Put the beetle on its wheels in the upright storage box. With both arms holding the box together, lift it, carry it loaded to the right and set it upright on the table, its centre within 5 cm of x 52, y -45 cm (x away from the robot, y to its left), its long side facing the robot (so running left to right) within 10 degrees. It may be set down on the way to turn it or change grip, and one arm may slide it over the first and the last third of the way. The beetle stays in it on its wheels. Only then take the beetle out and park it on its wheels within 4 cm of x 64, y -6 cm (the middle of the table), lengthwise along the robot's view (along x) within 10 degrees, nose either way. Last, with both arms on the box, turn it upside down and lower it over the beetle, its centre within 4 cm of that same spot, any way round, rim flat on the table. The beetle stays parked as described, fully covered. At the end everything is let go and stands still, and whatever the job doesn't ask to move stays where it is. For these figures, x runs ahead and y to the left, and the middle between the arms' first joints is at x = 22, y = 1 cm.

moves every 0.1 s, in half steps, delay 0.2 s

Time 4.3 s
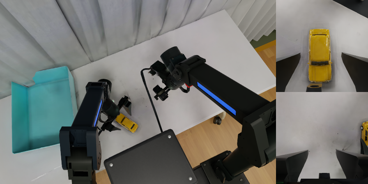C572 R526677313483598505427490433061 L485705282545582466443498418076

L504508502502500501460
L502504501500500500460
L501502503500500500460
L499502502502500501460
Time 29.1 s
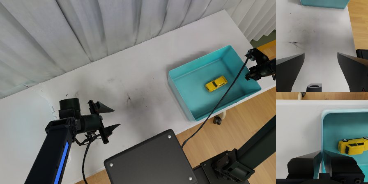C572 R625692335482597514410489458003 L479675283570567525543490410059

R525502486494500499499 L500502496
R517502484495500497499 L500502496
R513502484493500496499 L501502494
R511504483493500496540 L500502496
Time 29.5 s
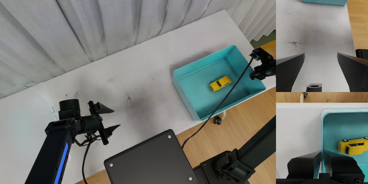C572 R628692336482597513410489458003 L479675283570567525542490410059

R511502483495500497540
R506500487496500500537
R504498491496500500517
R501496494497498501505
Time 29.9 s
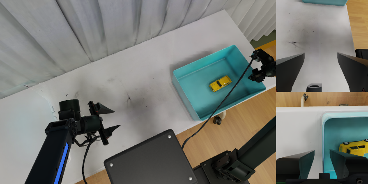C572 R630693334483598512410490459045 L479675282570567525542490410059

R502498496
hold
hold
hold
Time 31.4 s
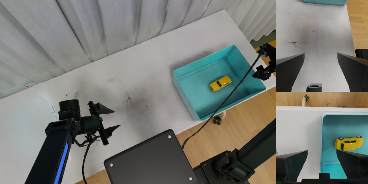C572 R628679333483598509414490450080 L479675282570567525542490410059

R450498493501424489500
R452502494502422487500
R453502495504420488500
R453500495504420488500
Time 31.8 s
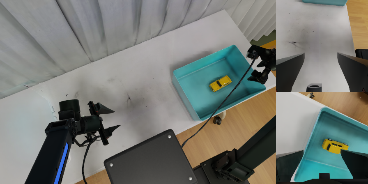C572 R619678332486599502444494418082 L479675282570567525542490410059

R453500496504420488500
R453502496504420488500
R453502495504420488500
R453502495504420488500
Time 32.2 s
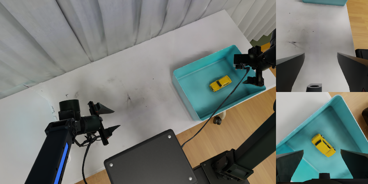C572 R610678331492600498491497400082 L479675282570567525542490410059

R460516495503430490500
R466532496503440490500
R481560497501462494500
R490578502503476495500
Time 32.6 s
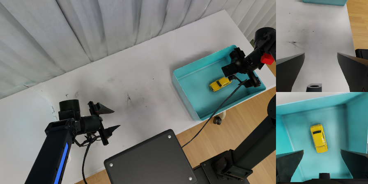C572 R601682330498600497536498407082 L479675282570567525542490410059

R499588502504490497500
R499588502
R500570504
R501558503
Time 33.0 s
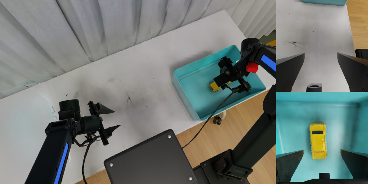C572 R600698329499600498545498411082 L479675282570567525542490410059

R499536502
R498524499
R499510497500500500460
R497506496498500499460
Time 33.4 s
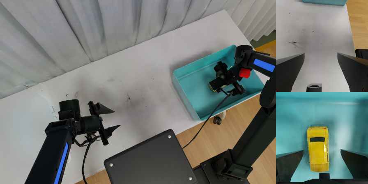C572 R600706330500600499545499411082 L479675282570567525542490410059

R497502496498500499460
R499502493498500499460
R500502491496500500460
R500502491496500500460
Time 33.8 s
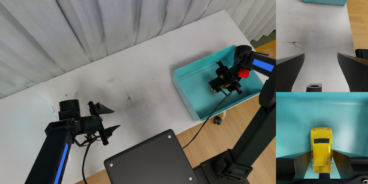C572 R600706331500600500545500411044 L479675282570567525542490410059

R500502491496500500460
R500502491
R500502491
R500502496
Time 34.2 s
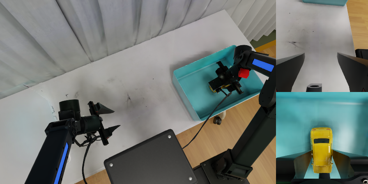C572 R600706331499600499545500411044 L479675282570567525542490410059

hold
hold
hold
hold
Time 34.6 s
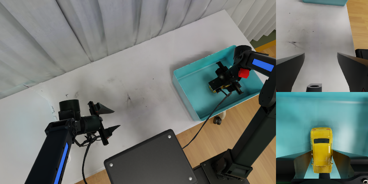C572 R600707330499600498545499411044 L479675282570567525542490410059

R501492498
R501486498
R496458498
R494430504
R484398510507500499490
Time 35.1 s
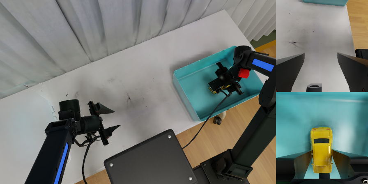C572 R600705328499600495545496411044 L479675282570567525542490410059

R473380513509500500490
R453384508506510501490
R443396503504520502490
R421430496504542502490
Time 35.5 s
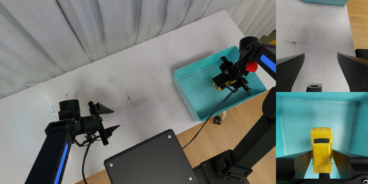C572 R596685328501600496544496410044 L479675282570567525542490410059

R406454495505558503490
R391476494506572501490
R384486495508582502490
R381490496508586502490
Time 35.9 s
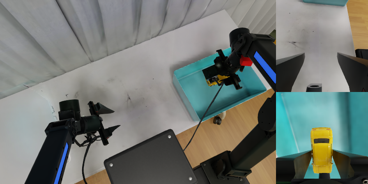C572 R579676325502600495516495401044 L479675282570567525542490410059

R380490498510588503490
R380490498509588504490
R377490499509588504490
R377488501509588504490
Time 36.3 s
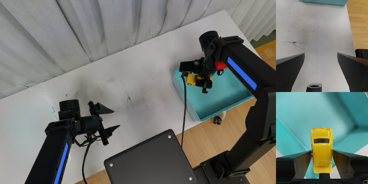C572 R558677322503600495466496406044 L479675282570567525542490410059

R373490499509588504490
R377498496508582506490
R378504497508574506490
R385518498508556506490
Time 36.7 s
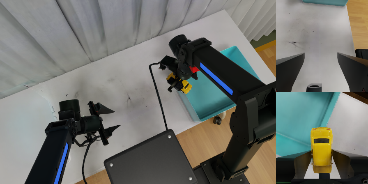C572 R536677319504600496425500434044 L479675282570567525542490410059

R388530500508540506490
R392544502507522508490
R393552504509512509490
R393556504509506509490
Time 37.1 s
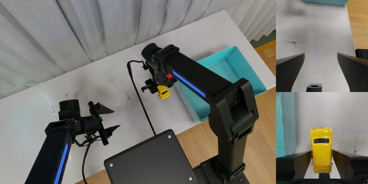C572 R518684315506600495411503455044 L479675282570567525542490410059

R393556504509504509490
R400548503506504510490
R408540505506502510490
R431524508507502508490
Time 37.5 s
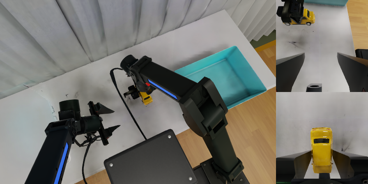C572 R501697313505600495410502457044 L479675282570567525542490410059

R451514509507502508490
R468500511507502508490
R478494513507502508490
R479492514507502508490
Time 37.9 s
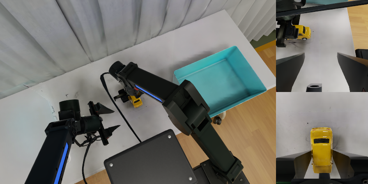C572 R494702312505600496410502457044 L479675282570567525542490410059

R481492515507502508490
R481492515505502507490
R481492515505500507490
R486494511505500507490
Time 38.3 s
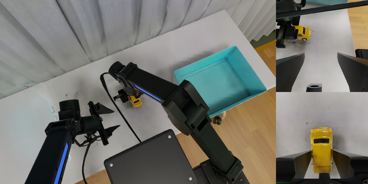C572 R493702312504600496409502458044 L479675282570567525542490410059

R491496504
R495496502
R497494501
R497496501
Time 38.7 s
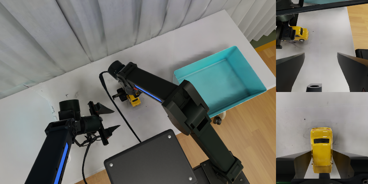C572 R492702313502600498409501458044 L479675282570567525542490410059

hold
hold
hold
R501506498
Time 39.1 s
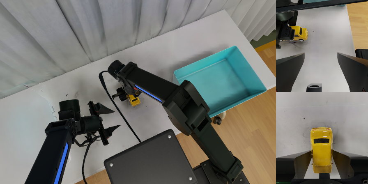C572 R491701314501600498409500458044 L479675282570567525542490410060

R501510498
R501518498
R501526498
R501532498
R502534496
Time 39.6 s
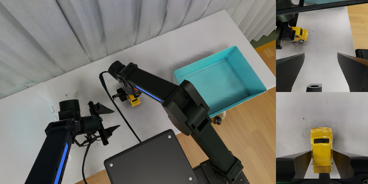C572 R491703314500600499409500458044 L479675282570567525542490410060

R502526496
R499518497
R499512497
R501508498
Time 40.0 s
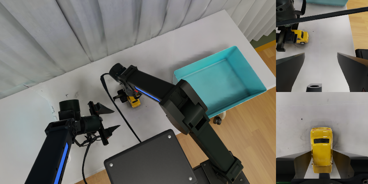C572 R492707314501600499409500458044 L479675282570567525542490410060

R501508498499500497528
R501508498499500497528
R502508496498500499523
R503504499498500499505
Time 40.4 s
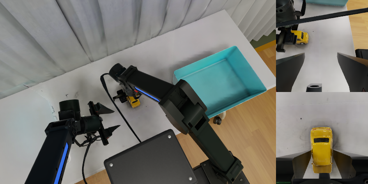C572 R491707314501600499409500458066 L479675282570567525542490410060

R503504499
hold
hold
hold
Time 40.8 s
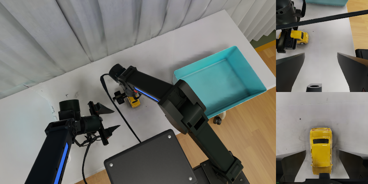C572 R491708313501600498409500458071 L479675282570567525542490410060

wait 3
R500490500
R500482500
R507460504501502498500
R513440506503504499500
R535426520505516498490
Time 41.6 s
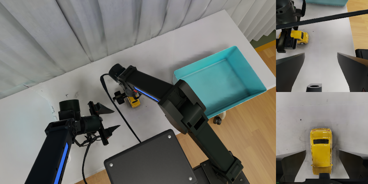C572 R492706313502600497409501458071 L479675282570567525542490410060

R556424531506524496490
R587434541508536493495
R605442546511542492500
R610446548512546490500
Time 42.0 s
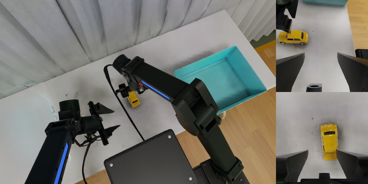C572 R500692318502600500404502471061 L479675282570567525542490410060

R609446550512546490500
R610448548512548490500
R611452547512548490500
R614464548512548490500
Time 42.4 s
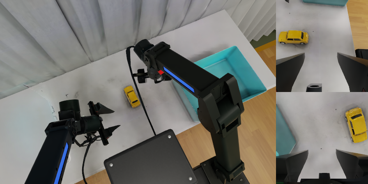C572 R521682328508600505400508500061 L479675282570567525542490410060

R616474549512548490500
R618486550512550490500
R619490553512550490500
R618492555513552488500
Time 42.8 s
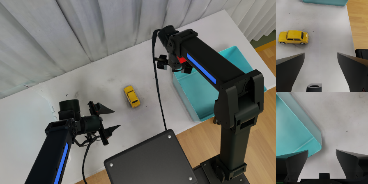C572 R543678337515599508406512532061 L479675282570567525542490410060

R619498553513552488500
R620498551513550488500
R619498553512550490500
R621496554510552489500
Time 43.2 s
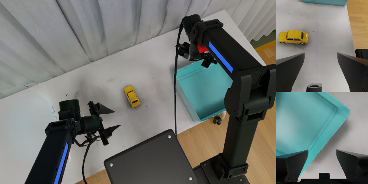C572 R565677348522597509422513561061 L479675282570567525542490410060

R621498549510552489500
R607498540508546488500
R593498533507540490500
R563498521504528491500
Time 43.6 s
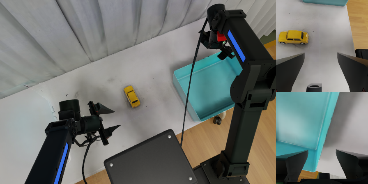C572 R587677359529595507446511583061 L479675282570567525542490410060

R544498511501520494500
R521498504500510496500
R510500498500504496500
R505500498
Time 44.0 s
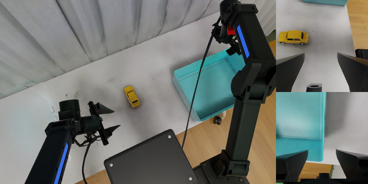C572 R595677363532595505458510590061 L479675282570567525542490410060

R505498498
R504494500
R504494500
R504494502
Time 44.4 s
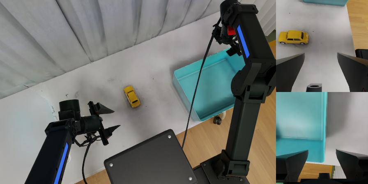C572 R596678362533594504458511590061 L479675282570567525542490410060

R502496501
hold
hold
hold
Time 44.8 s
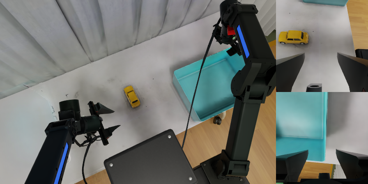C572 R596677362534594504459511590061 L479675282570567525542490410060

hold
hold
R500508500500500500484
R500516500500502500484
R500534500500502500473
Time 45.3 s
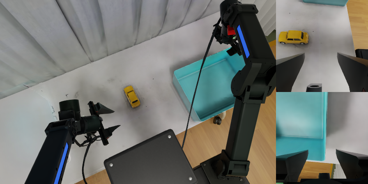C572 R596678362534594504459511590054 L479675282570567525542490410060

R500550500500502500480
R499556502500500500490
R500556504
R501544503
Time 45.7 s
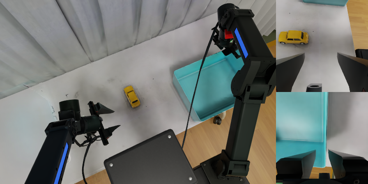C572 R596685361534594504460511591027 L479675282570567525542490410060

R502530501
R500516500500500500474
R500510500500500500474
R500508500497500501488
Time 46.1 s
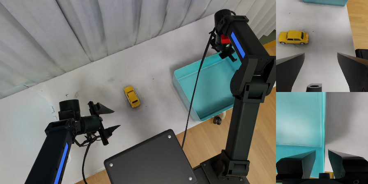C572 R596690362534594505459510591013 L479675282570567525542490410060

R501506498
R500506496
R500506496
R500506496
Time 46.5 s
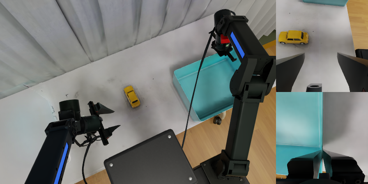C572 R596690362534594505459510591003 L479675282570567525542490410060

R500506496
R499506497
R499506497
R499504497
R499504497
R499504497
R499504497
R499504497
R499504497
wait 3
R495502493
R491502487
R483502471
R471502459
R457502443
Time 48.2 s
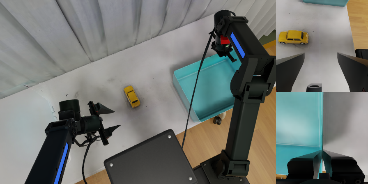C572 R596690360535593505460510591003 L479675282570567525542490410060

R447500431
R432500417
R422500410
R414500408
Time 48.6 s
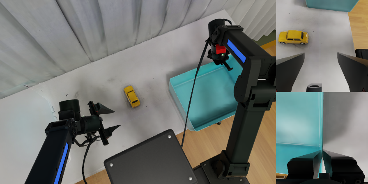C572 R589691348537593505460511591003 L479675282570567525542490410060

R412498409
R406496415502498505499
R400496418501498507498
R393496428501500507498
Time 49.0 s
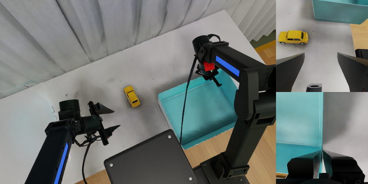C572 R574691330538592505459512591003 L479675282570567525542490410060

R391496432501500507498
R385496435501502507498
R382494436501502507499
R381494443498502508498
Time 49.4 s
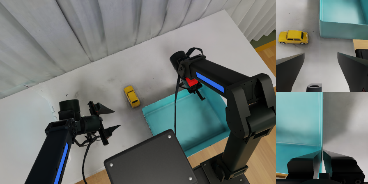C572 R555691318539592507458511590003 L479675282570567525542490410060

R382494445498504508499
R394494453499504506499
R403494458498504508499
R422494468498502508499
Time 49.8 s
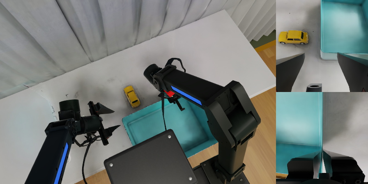C572 R535691308539592507457511590003 L479675282570567525542490410060

R434494471498502508499
R450492479498502508499
R462494486498502508499
R475494492496502507499
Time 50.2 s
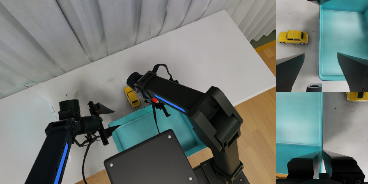C572 R524691304539592508457511590003 L479675282570567525542490410060

R481494493498502508499
R485492495498500508499
R485494495498500508499
R485494495498500508499
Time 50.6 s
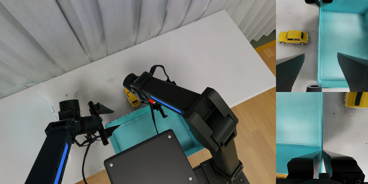C572 R523691303539592507458511590003 L479675282570567525542490410060

R485494495498500508499
R487494496499500506499
R488494496
R496494500
R499494502
R501496503
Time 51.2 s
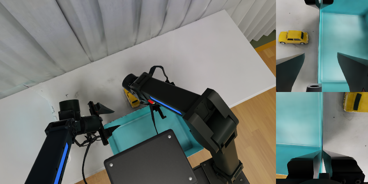C572 R521691302536593506458511590003 L479675282570567525542490410060

R503496504
R503496504
R503496504
R504496502
R504498502
R504498502
R504500502
hold
R504500502498500499525 L500508500500500500485
R504500500498500499525 L500516500500500500485
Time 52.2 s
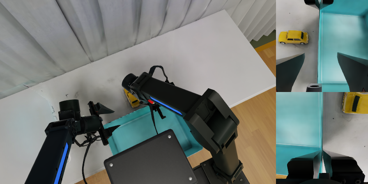C572 R520690302535593506458510590003 L479675282570567525542490410060

R501502503502500501516 L499532502498502499473
R496502503 L498546504500502500480
R498504504497500510500 L499550502500502500490
R498502504493502519500 L500546504
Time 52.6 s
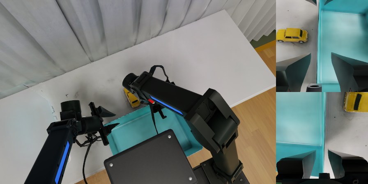C572 R521690302536593505458511590026 L479681282570567524542488410028

R499500502486504533500 L500534504
R497500501481504542500 L501522503
R495500502478504549500 L499510502
R490500502478502554500
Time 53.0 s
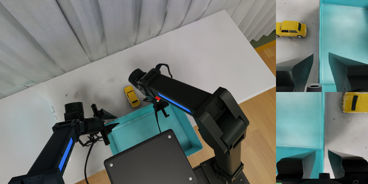C572 R522690302519598496459511591026 L479688283570567524542489410027

R490498502478502554500
R490498502478502554500
R491496500478502556500
R491494500478504556500
